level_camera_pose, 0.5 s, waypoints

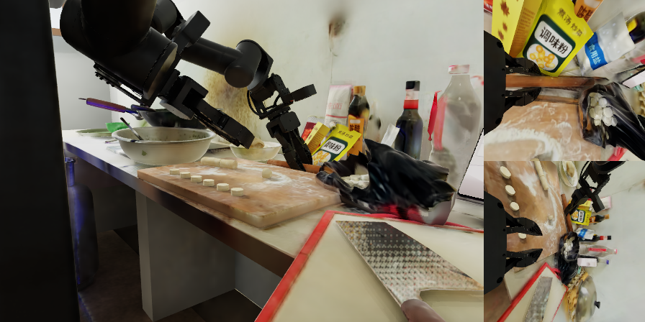R -1 73 628, 74 57 36, 43 0 -90, 34. L 171 187 932, 43 89 -15, -63 18 -75, 29. Camera 208, 0 18 98, 100 0 0
R500518407574557536543500410034 L543547483543589485437518425029

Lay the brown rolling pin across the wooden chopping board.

R500518407574557536543500410035 L540541486536593491436517426000
